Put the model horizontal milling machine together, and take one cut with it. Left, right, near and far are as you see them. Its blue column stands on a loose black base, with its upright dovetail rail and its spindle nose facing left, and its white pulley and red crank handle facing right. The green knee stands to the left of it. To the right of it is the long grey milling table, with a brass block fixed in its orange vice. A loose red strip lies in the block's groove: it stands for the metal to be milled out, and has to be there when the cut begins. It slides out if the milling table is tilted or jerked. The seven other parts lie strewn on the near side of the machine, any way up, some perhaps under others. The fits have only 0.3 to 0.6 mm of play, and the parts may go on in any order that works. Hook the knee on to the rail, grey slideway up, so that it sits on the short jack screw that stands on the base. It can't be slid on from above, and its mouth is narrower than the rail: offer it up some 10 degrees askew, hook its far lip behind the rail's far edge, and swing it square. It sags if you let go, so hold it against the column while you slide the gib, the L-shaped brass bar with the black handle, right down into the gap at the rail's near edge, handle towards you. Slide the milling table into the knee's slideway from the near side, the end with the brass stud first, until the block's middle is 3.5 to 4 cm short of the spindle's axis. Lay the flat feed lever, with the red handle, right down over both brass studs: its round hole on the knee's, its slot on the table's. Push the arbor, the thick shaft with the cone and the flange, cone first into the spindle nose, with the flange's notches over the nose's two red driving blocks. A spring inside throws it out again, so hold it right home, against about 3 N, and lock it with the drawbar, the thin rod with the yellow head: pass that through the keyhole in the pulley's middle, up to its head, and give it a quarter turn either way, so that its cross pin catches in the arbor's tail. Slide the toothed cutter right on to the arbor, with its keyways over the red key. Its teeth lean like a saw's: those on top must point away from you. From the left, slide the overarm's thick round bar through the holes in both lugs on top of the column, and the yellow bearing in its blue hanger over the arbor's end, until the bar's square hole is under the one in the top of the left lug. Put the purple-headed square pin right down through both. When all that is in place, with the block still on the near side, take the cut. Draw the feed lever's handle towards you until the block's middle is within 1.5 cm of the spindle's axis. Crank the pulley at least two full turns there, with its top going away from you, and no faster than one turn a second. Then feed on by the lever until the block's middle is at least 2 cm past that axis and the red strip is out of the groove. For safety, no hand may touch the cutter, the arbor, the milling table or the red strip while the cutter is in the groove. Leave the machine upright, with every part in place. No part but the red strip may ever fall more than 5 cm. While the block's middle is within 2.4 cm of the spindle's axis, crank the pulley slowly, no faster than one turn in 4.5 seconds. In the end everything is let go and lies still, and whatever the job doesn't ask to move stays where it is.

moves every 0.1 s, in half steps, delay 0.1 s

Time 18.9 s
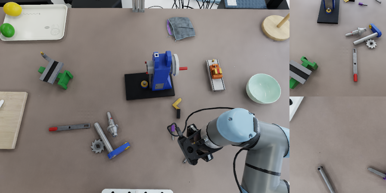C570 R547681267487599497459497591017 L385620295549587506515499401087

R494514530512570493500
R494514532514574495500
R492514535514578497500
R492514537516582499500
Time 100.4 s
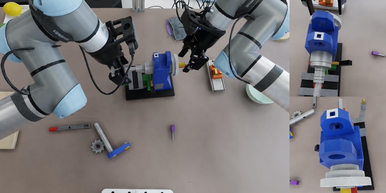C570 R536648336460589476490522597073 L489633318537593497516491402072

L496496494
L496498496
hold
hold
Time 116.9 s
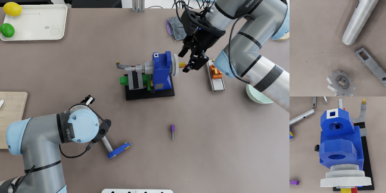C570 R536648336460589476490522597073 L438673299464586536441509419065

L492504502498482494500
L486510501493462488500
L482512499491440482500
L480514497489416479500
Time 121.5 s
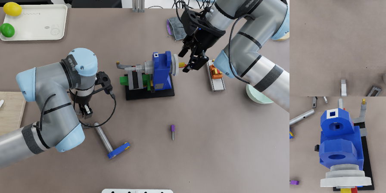C570 R536648336460589476490522597073 L439679301473595485549500413065

L502500500500498500460
hold
L502500500500500500460
L500500500500500500460
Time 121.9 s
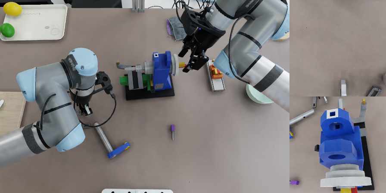C570 R536648336460589476490522597073 L440679301473595485550500413034

L500500500500500500473
L500500500500500500475
L500500500500500500479
L500500500500500500491
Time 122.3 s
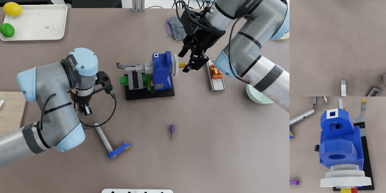C570 R536648336460589476490522597073 L440679301473595485550500413008

L500500500500500500492
L500500500500500500492
L500482500500500500492
L500448500
L500430500
L500436500
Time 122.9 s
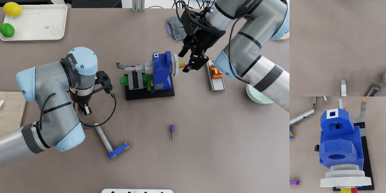C570 R536648336460589476490522597073 L440677301473595485550500414008

L500454500
L500472500
L500486500
L500492500
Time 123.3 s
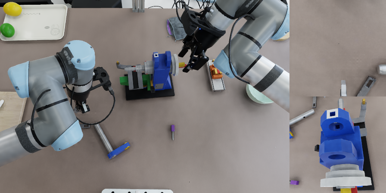C570 R536648336460589476490522597073 L440671301473595485550500414008

hold
hold
hold
hold
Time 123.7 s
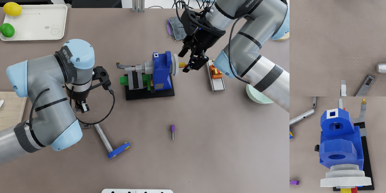C570 R536648336460589476490522597073 L440670301473595485550500414008

hold
L517494511498486500492
L554472541492454504492
L594442569488424507492
L605430578486416509492
L586438563490432507492
L557456543492454504492
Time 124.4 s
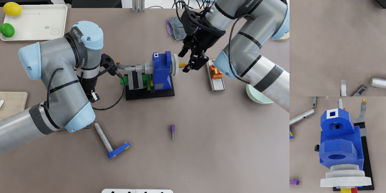C570 R536648336460589476490522597073 L448665307476594475569498428008

L531474524496474502492
L515488511498486502492
L506494506500494502492
L502498502
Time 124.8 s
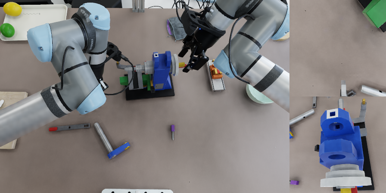C570 R536648336460589476490522597073 L454661311479593470579498439008

hold
hold
hold
L506498506498494500492
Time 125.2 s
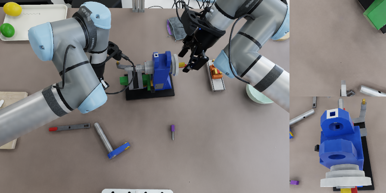C570 R536648336460589476490522597073 L454661311479593469580499440008

L525490519496478500492
L554478537494456502492
L585460559492432502492
L611440578488412507492
L627422591486400507492
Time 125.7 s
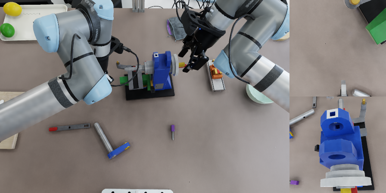C570 R536648336460589476490522597073 L459658315483592465588498453008

L632410597484398509492
L619408589482406509492
L596422573486426507492
L565444550490450505492
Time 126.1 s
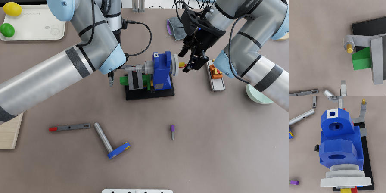C570 R536648336460589476490522597073 L474649326496589455600500493008

L538466530494470502492
L521482515496484500492
L510492507498492500492
L506496504
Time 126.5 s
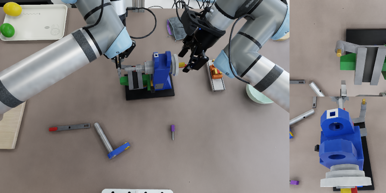C570 R536648336460589476490522597073 L480644331503588452600502509008

L502498502
hold
hold
hold
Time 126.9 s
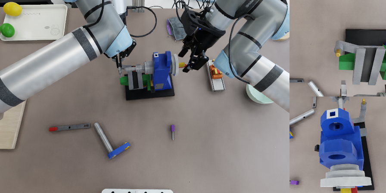C570 R536648336460589476490522597073 L481643331503587452599502510008

hold
L504500500498502498492
L512500501494502496492
L518500503490502497492
L516500501492500498492
L512500501494500498492
L506500500
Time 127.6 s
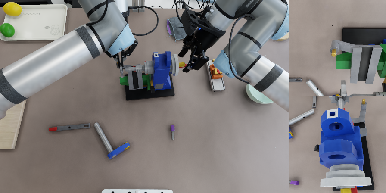C570 R536648336460589476490522597073 L482643331504586449600501510008

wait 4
L502500500
L504500502
L506500502
L506500502
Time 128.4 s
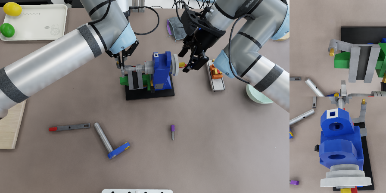C570 R536648336460589476490522597073 L483643331505585448600501510008

L506500502
L508500500
L508500500
L508502500
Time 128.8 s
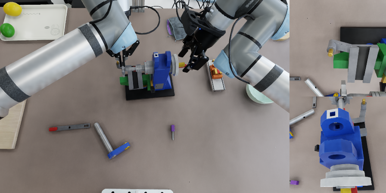C570 R536648336460589476490522597073 L483643332505585448600501510008

L506502498
L504502498
L504502498
L502502498
L502502498
L502502496
L502502498
hold
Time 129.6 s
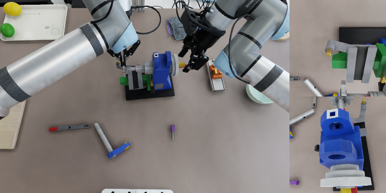C570 R536648336460589476490522597073 L484643332505585448600501510008

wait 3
L506500502
L512500501
L516500501
L518500501
L518500501
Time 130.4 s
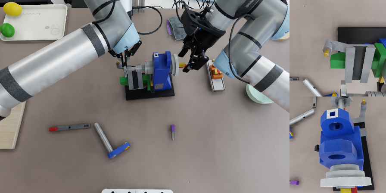C570 R536648336460589476490522597073 L485643332505585448600501510008

L518500501
L516500501
L516500501
L514500501
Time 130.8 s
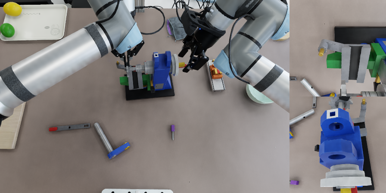C570 R536648336460589476490522597073 L488643332505585448600501510008

L512500501
L510500501
L510500501
L508500502
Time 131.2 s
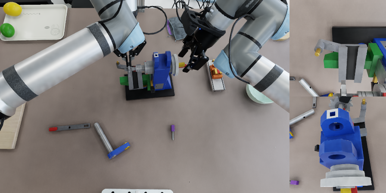C570 R536648336460589476490522597073 L489643332505585448600501510008

L508500502
L508500502
L508500502
L508500502
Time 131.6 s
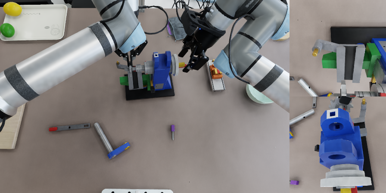C570 R536648336460589476490522597073 L490643332505585448600501510008

L508500502
L508500502
L508500502
L510500499
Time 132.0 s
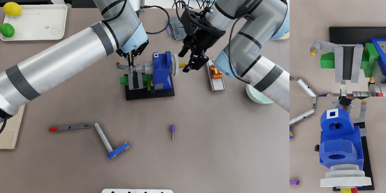C570 R536648336460589476490522597073 L491643332505585448600501510008

L508500500
L506500500
L504500500
hold
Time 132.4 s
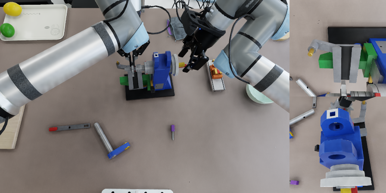C570 R536648336460589476490522597073 L492644332505585448600501510008

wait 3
L502500500
L504500500
L506500502
L506500502
L506500502
L508500502
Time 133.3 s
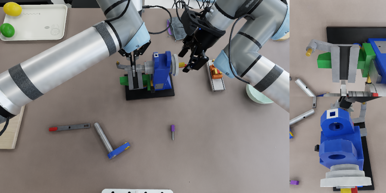C570 R536648336460589476490522597073 L493644332505585448600501510008

L508500502
L508498500
L506498500
L504498500
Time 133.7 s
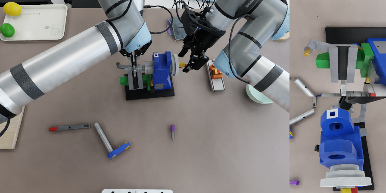C570 R536648336460589476490522597073 L494644332505585448600501510008

L504498500
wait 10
L502500500500500500514
L500500500500500500511
L500500500500500500511
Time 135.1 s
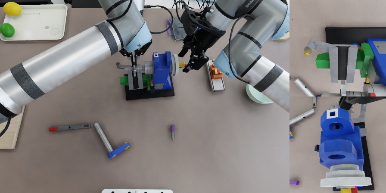C570 R536648336460589476490522597073 L494644333504585448599501510007

L500500500500500500511
L500500500500500500509
hold
hold
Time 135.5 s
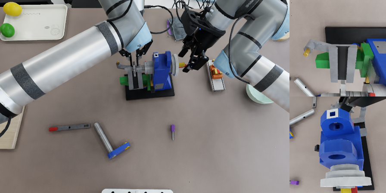C570 R536648336460589476490522597073 L494644332504585448599501510018

hold
R500500500502498500500
R504502500506494500500
R510504499512486499500
R518508497518478499500
R528512496526468497500
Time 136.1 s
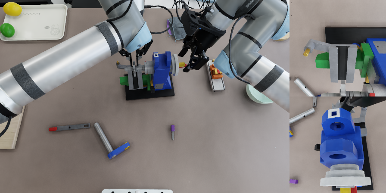C570 R536648336461589477487520597073 L494644332504585448599501510018

R536514496532458496500
R546516495538448494500
R554516495542438492500
R560514495543432490500
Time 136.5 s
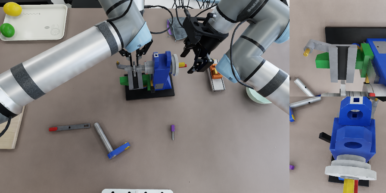C570 R540649336465592482472508596073 L494644332504585448599501510018

R566510494545426487500
R572506492545420483500
R576502492545416481500
R578498492545414479500
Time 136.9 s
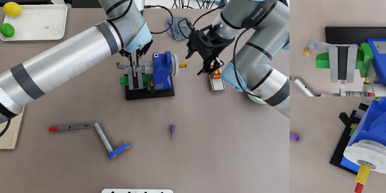C570 R548651335474596491445493583073 L494644332504585448599501510018

R580492492541414476500
R580488492539414474500
R578484492534418472500
R574482490530422472500
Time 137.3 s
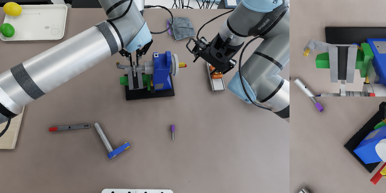C570 R557650334485599501418486556073 L494644332504585448599501510018

R568480490526428472500
R562480491521434475500
R554480491517444477500
R544484494513454481500
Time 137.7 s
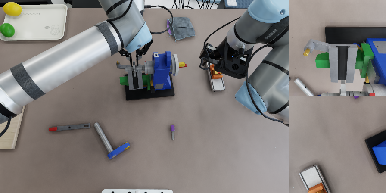C570 R565647333494599510404491527073 L494644332504585448599501510018

R532488494509468485500
R520492497506480492500
R512496497504488494500
R506498498502494498500
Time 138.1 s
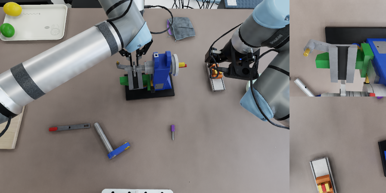C570 R569646333499599514401497512073 L494644332504585448599501510018

hold
hold
hold
hold
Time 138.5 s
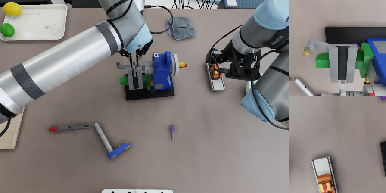C570 R570646332499599514401498510073 L494644332504585448599501510018

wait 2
R500500500500498500500
R500500500500494498500
R500500500500486498500
R500500502500478496500
R500500502500468494500
R500500502500458494500
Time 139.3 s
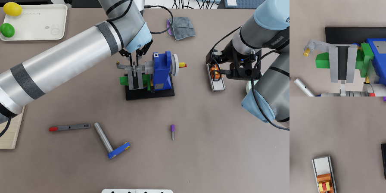C570 R570646332499599514400498505073 L494644332504585448599501510018

R500500502500448492500
R500500502500440492500
R500500502499432490500
R500500502499426490500
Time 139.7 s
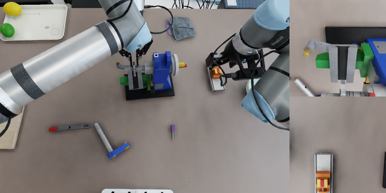C570 R570646333499599514401501484073 L494644332504585448599501510018

R502500502499420488500
R502500502499416488500
R502498502499412488500
R500498500499408486500
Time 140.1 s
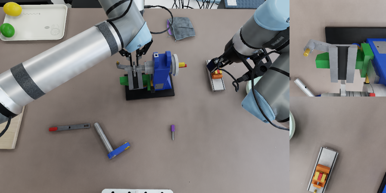C570 R570646333499599513412506454073 L494644332504585448599501510018

R500498500499406486500
R500498500499406486500
R502500500499406486500
R502500502499408486500
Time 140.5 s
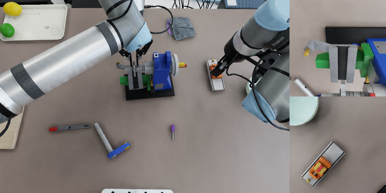C570 R570646333500599513436510423073 L494644332504585448599501510018

R502500502499410488500
R502498502499414488500
R502498500499418488500
R504498500499422488500
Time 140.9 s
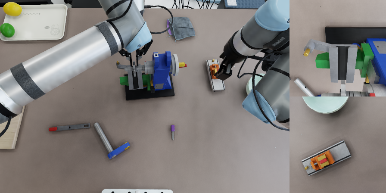C570 R570646332500599512470512405073 L494644332504585448599501510018

R504498500499428490500
R504498500499436490500
R504498502500444492500
R502498502500452494500
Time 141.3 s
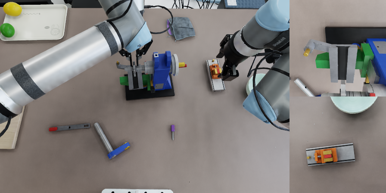C570 R570646332501599512501512401073 L494644332504585448599501510018

R502498502500462494500
R502498502500472496500
R502500502500482498500
R502500502500490498500
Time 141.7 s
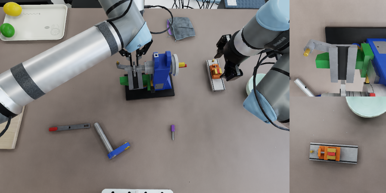C570 R570646332501599512518512402073 L494644332504585448599501510018

hold
R504498502
R504498502
R504498502
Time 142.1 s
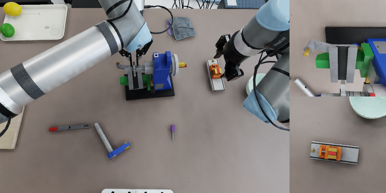C570 R570646332501599512522512403073 L494644332504585448599501510018

hold
hold
hold
hold
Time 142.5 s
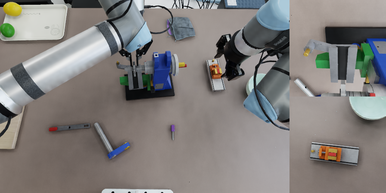C570 R570646332501599512521512403073 L494644332504585448599501510018

R498502500
R500508500498492500500
R502516502498484498500
R504526502496472498500
R508536504496460496500
R510544501496450494500
R514554501494440494500
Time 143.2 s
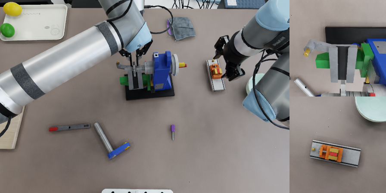C570 R571648333501599511531510406073 L494644332504585448599501510018

R518562501494430492500
R520570499492422492500
R522574497492416492500
R526578497492412494500
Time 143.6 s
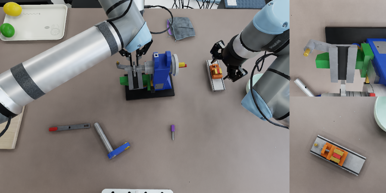C570 R573654333501600509556507417073 L494644332504585448599501510018

R528580494492410494500
R530582492492408494500
R532582492492408496500
R533580490492410496500
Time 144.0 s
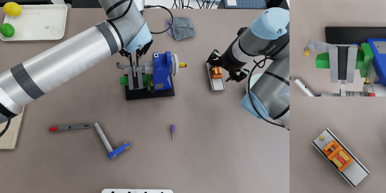C570 R576663333501600506582503443073 L494644332504585448599501510018

R533576490492414498500
R533570488492418498500
R531564488494424498500
R529558488494432500500
